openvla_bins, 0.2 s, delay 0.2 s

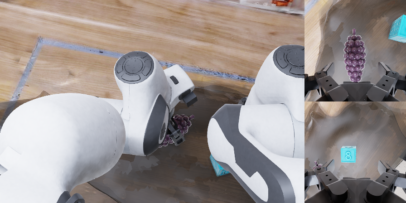R 211 91 918, 0 46 89, 29 85 -44, 85. L 33 54 1035, 20 35 92, 53 75 -40, 85. Camera 1045, 0 -46 -89

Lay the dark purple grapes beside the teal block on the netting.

128 128 128 128 128 128 255 127 126 123 128 128 128 254
